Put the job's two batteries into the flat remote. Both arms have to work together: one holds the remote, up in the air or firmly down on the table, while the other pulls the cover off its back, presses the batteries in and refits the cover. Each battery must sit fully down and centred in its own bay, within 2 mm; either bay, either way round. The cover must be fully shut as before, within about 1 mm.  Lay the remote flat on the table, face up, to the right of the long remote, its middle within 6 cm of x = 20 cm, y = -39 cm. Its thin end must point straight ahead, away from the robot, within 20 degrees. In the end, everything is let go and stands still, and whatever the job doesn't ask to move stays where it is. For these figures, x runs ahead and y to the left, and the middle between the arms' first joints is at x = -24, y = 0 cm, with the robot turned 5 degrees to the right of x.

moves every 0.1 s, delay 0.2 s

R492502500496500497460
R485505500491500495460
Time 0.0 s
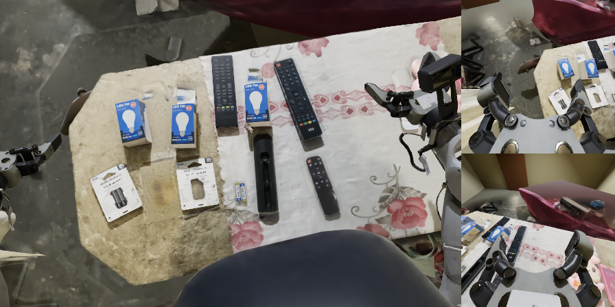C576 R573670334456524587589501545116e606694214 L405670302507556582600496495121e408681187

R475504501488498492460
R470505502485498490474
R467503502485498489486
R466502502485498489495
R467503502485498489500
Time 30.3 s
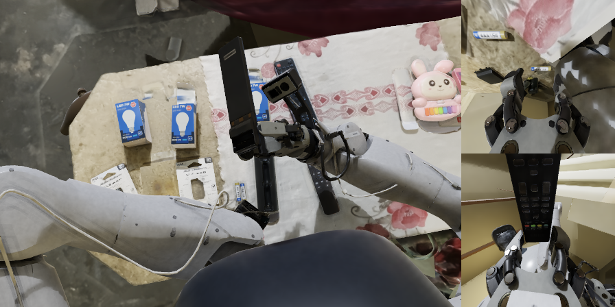C576 R504647293425434492435575488053e615669258 L494718239491599487580500441055e435613259

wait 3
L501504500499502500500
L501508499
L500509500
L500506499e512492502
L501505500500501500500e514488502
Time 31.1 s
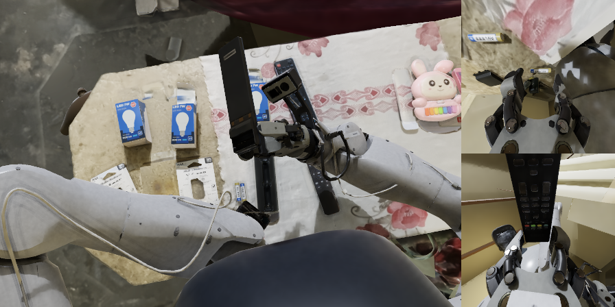C576 R504647293425434492435575488053e615669258 L494721239491599486579499439055e437613260

L498505502
L499506501
L500506500500501501500
L500503499e512491501
L500499500e511486499
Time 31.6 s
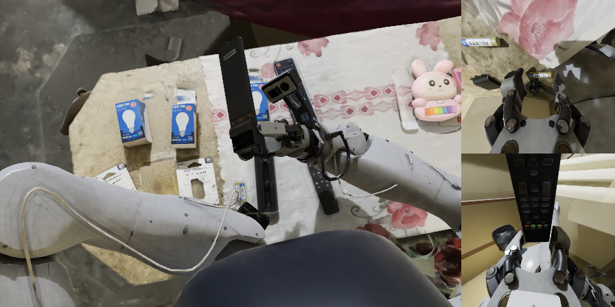C576 R504647293425434492435575488053e615669258 L495723239490598486579499438055e440611260

L498498502
hold
L500500500500500500460
L500500500500500500460
L500500500500500500460
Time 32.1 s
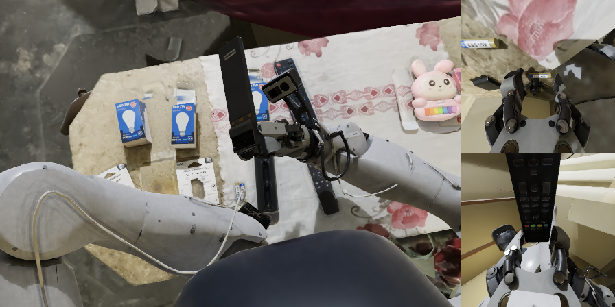C576 R504647293425434492435575488053e615669258 L494723239489598486578500438043e443609260

L500500500500500500461
L500500500500500500461
L500500500500500500461
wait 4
L499485500
L499471500
L491461509503495494490
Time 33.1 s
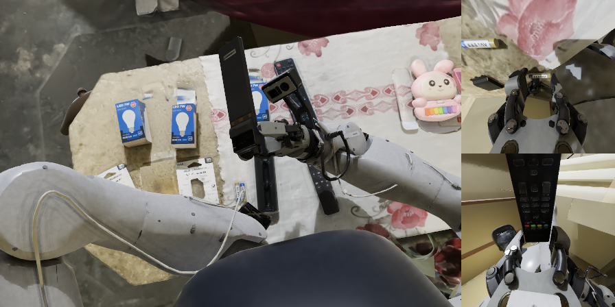C576 R504647293425434492435575488053e615669258 L494720238489598485578500438041e437605257

L481459517504490489490
L473462521504486487490e433471454
L471467521505485486490e435479447
L469469521505485486490
L470469521504485486490
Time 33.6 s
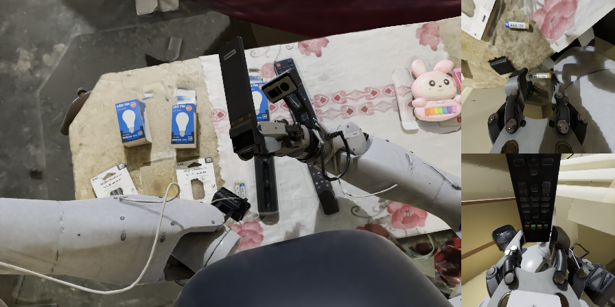C576 R504647293425434492435575488053e615669258 L486703245509599490586487451041e418596243

L471468522504485487490
L472468523505485486490
L476466524505485486490e464525440
L480465524504485486490e473529448
L487462528505485486490
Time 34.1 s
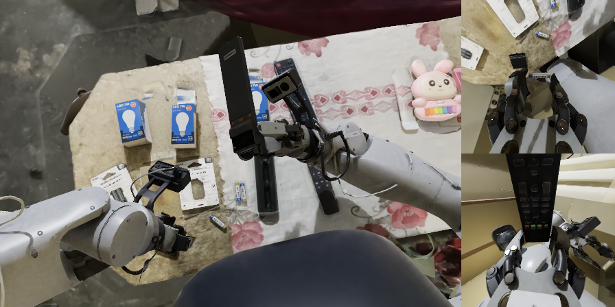C576 R504647293425434492435575488053e615669258 L472688256534594500590467473041e394597215

L492459529505485486490
L501456531505485486490
L507453533505485486490
L517453532505487488490
L523454532505489489490
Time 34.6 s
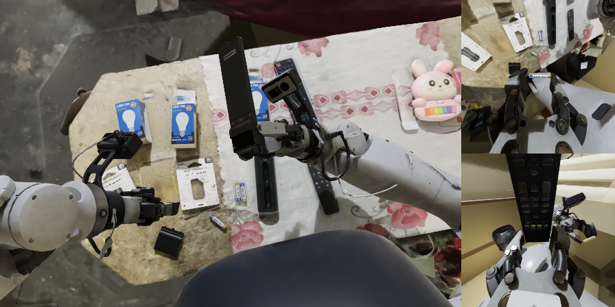C576 R504647293425434492435575488053e615669258 L473665272556581519583444495041e387604202

L529456529504491490490e505493519
L530457529503490491490e506494523
L534460528503491490490
L535461528503492491490
L528483518502495495490
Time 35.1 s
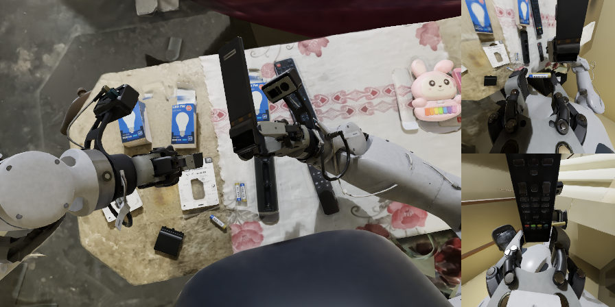C576 R504647293425434492435575488053e615669258 L487645285564569533572430506041e389601208

L519501507
L514510501
L512507501
L509505501
L507504501500500499490
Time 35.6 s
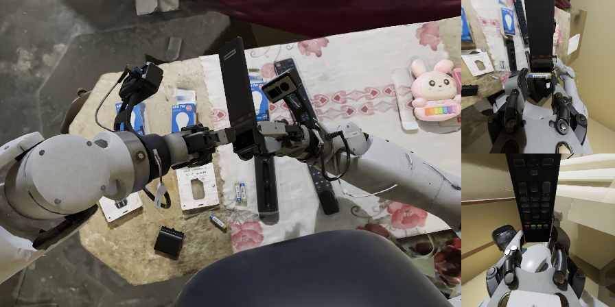C576 R504647293425434492435575488053e615669258 L497643290566566537568427508041e393598217

L507504501e500505506
L507504500
L506504500
L506503500
L504502500
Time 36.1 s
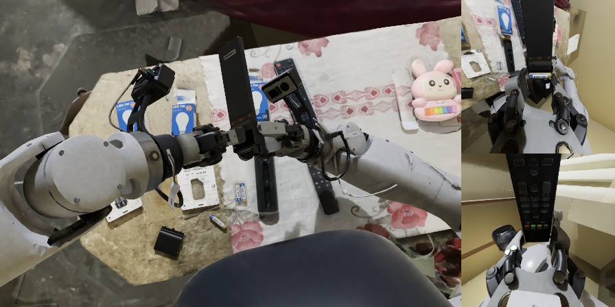C576 R504647293425434492435575488053e615669258 L500644291566565538568427508041e394598219

L502501499
hold
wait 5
L503501500500499499490
L505504500499499499490
L506505499
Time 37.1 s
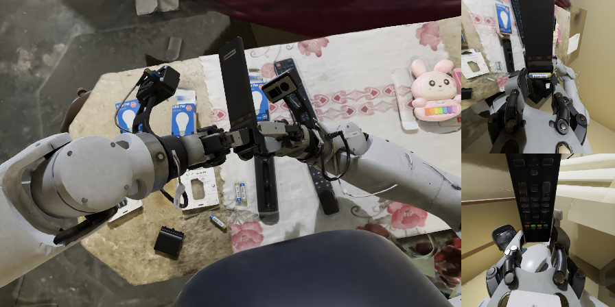C576 R504647293425434492435575488053e615669258 L501645291566565538567426508041e395598221

L506505499
L505504500
L505505500
L505505499
L505505499
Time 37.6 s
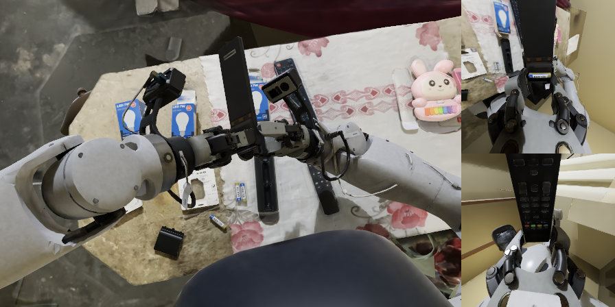C576 R504647293425434492435575488053e615669258 L503647291566565538567426509041e396599222

L504504498500502500490
L504504497
L503502498499500500490
L503502498497499500490
L503502497498500500490
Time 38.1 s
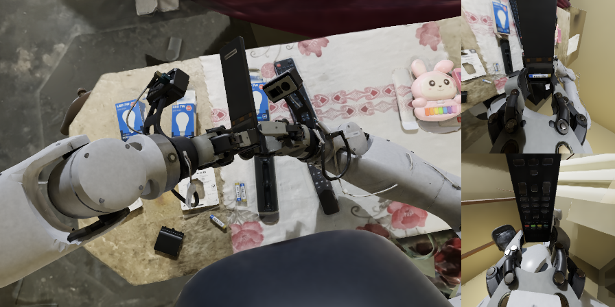C576 R504647293425434493435575488053e616669258 L504648291566564538567426509040e396599223

L503501497500501500490
R500498499 L502501497
R500498499 L502501497
R500498499 L502501497
L502501497
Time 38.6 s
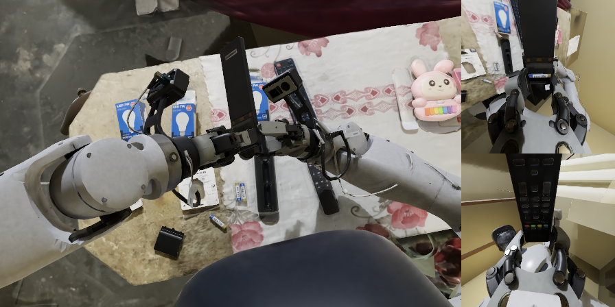C576 R504647293425434493435575488053e616669258 L504648291566565538567426510040e396599223

L502501497
L502501498
L502501498
L502501497
L502501497500501500515
L502501498500501500515
L502502498499501500513
L501503498
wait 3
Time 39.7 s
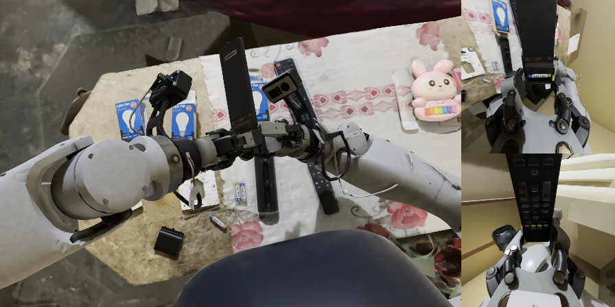C576 R504647293425434492435575488053e616669258 L505648291566565537567426509054e396599223

L496497500
L492493499
L483484499
L477478499
L470484496501502502500
L467495490501504505500
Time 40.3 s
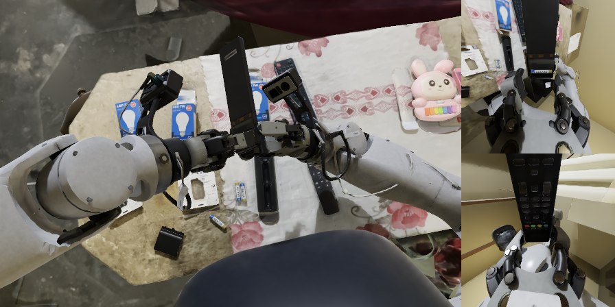C576 R504647293425434492435575488053e616669258 L499644289566566536567427510054e394599219

L470501491500503506500
L476511488499505507500
L479520486499506508500
L480526485498506509500
L488516490499504506500e496508496
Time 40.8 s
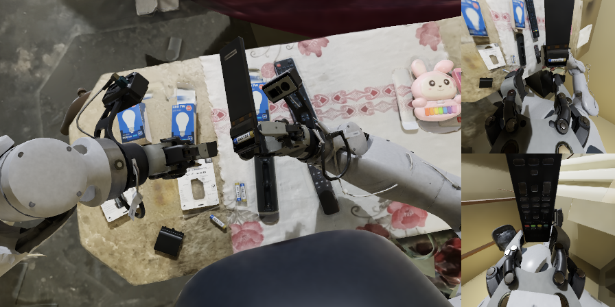C576 R504647293425434492435575488053e616669258 L485648284561574530576435504054e390601211

L489516490499505506500e496508497
L486523487499507508500
L484528484498507509500
L490518490499504505500
L493519490499505506500
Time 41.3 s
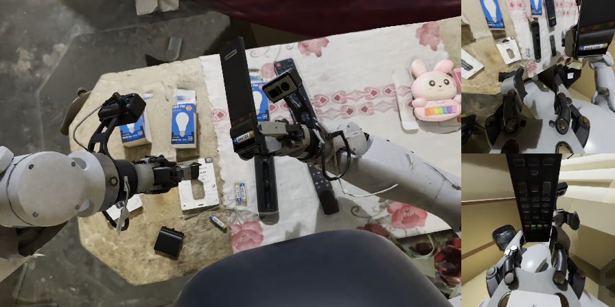C576 R504647293425434492435575488053e616669258 L477660278552583522585447497054e388603209

L491526487498507509500
L492530484497508510500
L496532485498508510500
L499534485498508510500e503503516
L500532486497508510500e504504517
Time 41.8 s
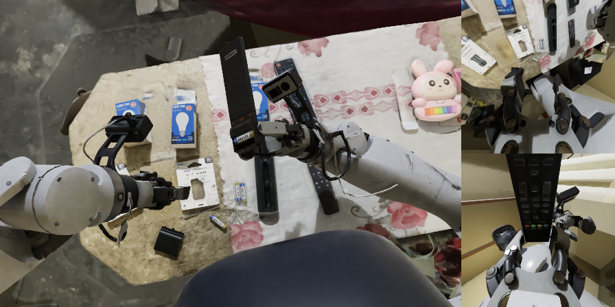C576 R504647293425434492435575488053e616669258 L473674272540591515592462487054e390604212

L504531487497508510500
L507532488498509510500
L507532487498508510500
L508533487497508510500
L510534488497509510500
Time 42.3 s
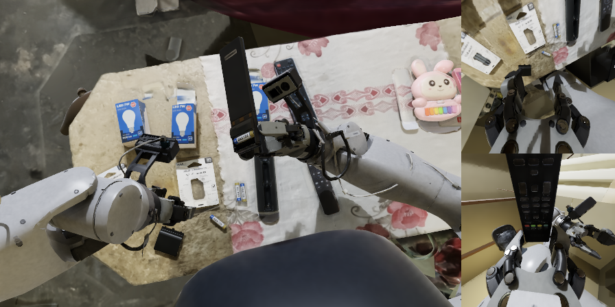C576 R504647293425434492435575488053e616669258 L474688266526596508594477477054e394604223

L510534489497508510500
L510533489498508510500
L511534489498509510500
L511532490498509509500
L514527497498511507500
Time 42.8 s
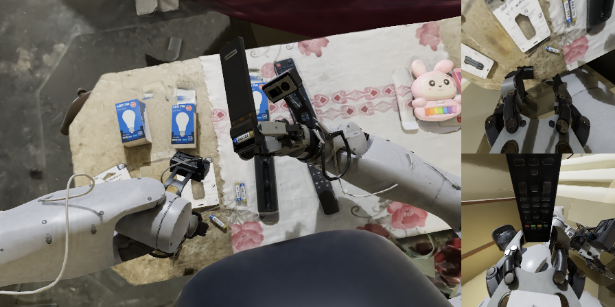C576 R504647293425434492435575488053e616669258 L479706260507600502592494462054e407605240

L516521502499512504500
L515516504500510503500
L510511502500507502500
L509508503499507501500
L508506504499506500500e515496508
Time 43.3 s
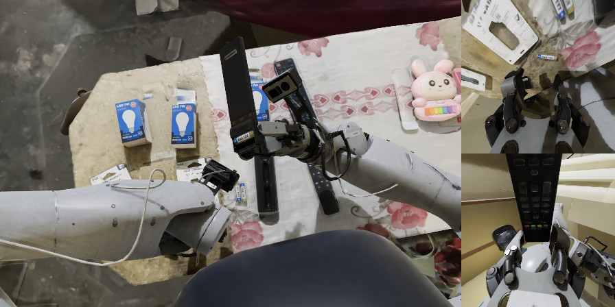C576 R504647293425434492435575488053e616669258 L485715261501600501586500449054e419607251

L508505505500505500500e514495507
L505503505501504501500
L505503504501504500500
L505502504500504500500
L505503504500504500500
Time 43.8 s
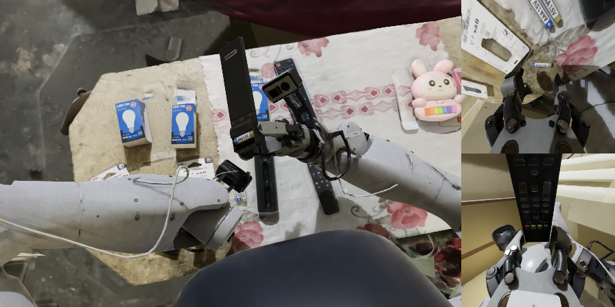C576 R504647293425434492435575488053e616669258 L489717262501600500581500441054e425607254

L505503504500504500500
L503502502
hold
hold
hold
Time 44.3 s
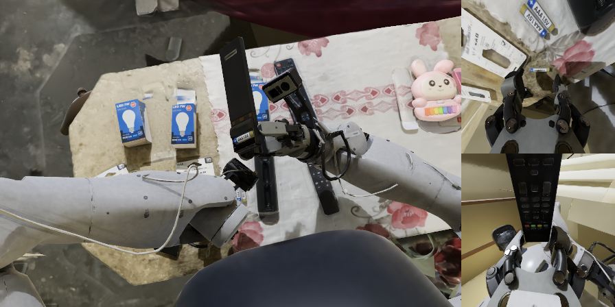C576 R504647293425434492435575488053e616669258 L490718263501600500578500438054e428607255

hold
L500505500500501500495
L500509500500501500495
L499510499
L500506500
L500504500
L500505500
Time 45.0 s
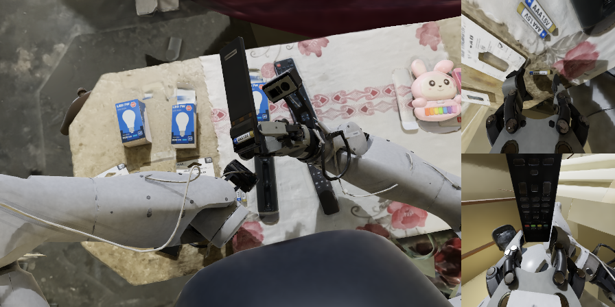C576 R504647293425434492435575488053e616669258 L490721263500600500578499437050e428609256

L500507500
L500506500
L500502500
hold
hold
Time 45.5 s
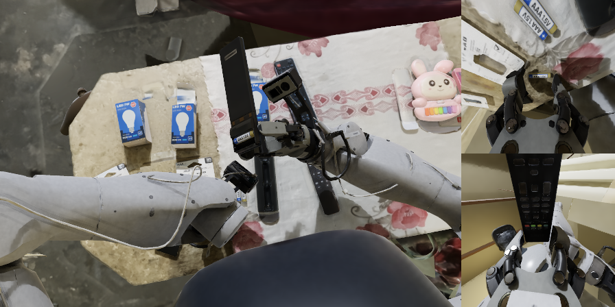C576 R504647293425434492435575488053e616669258 L490723263501600500578499437050e429610257

hold
L500499501501500500460
L500499501501500500460
L500499500500500500461
L500499501500500500461
L500499501500500500461
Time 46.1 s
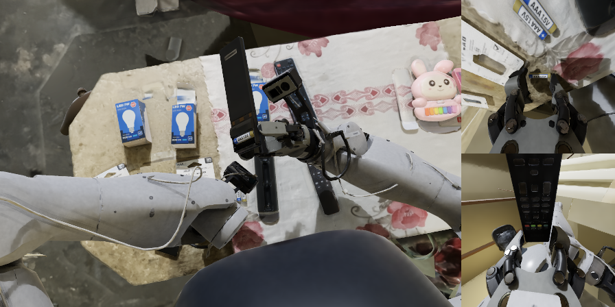C576 R504647293425434492435575488053e616669258 L490723263501600500578500437041e428609256

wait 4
L497488498500499500490
L494476497500497500490
L484475493501490500490
L475480488501484499490
L482490489500489499490
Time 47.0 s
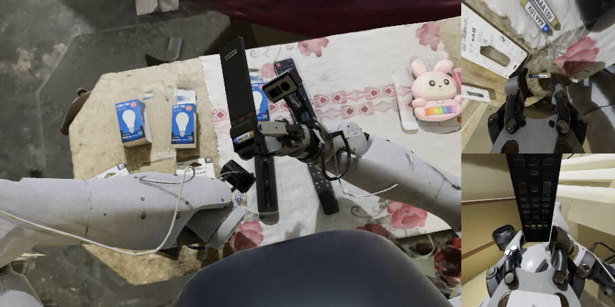C576 R504647293425434492435575488053e616669258 L487716262500600501582500442041e423606252

L484482495499489496490
L479470498499486493490
L480457508500486488490
L485451514500488485490
L486447519501488485490
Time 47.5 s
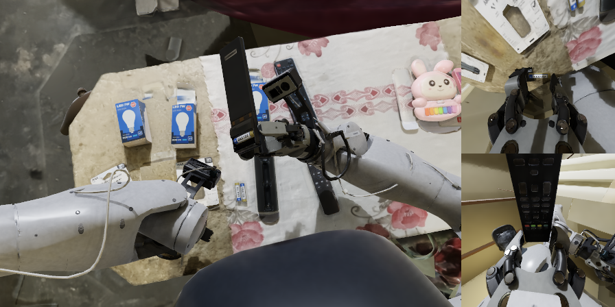C576 R504647293425434492435575488053e616669258 L476701261513599499592487464041e405603236

L487447519501488485490
L491448519501489484490e476511459
L494448520501489484490e481514466
L501449521501488484490
L506451521500488484490
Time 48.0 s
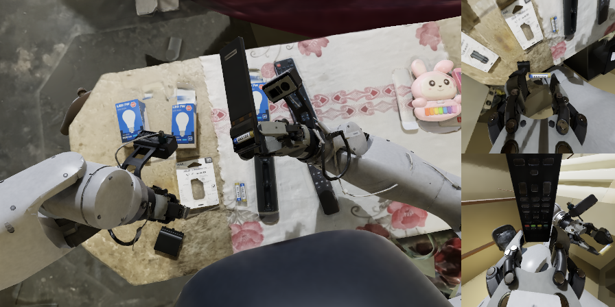C576 R504647293425434492435575488053e616669258 L473678269537593502591464481041e392602218

L513451522500489484490
L518452523501489485490
L524454523501490486490
L528456522500491486490e503504513
L532460522500491486490e504505517
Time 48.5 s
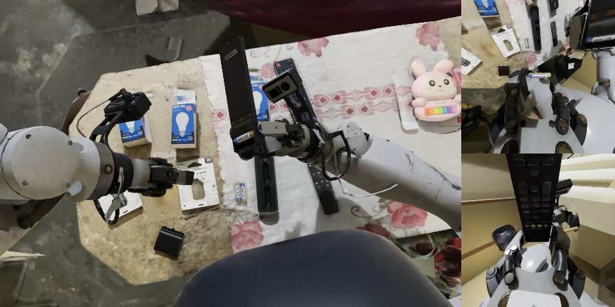C576 R504647293425434492435575488053e616669258 L481653279561579511579439499041e390604214

L535463521500491485490
L528484512499495492490
L518503505
L513511501499500500490
L511509500
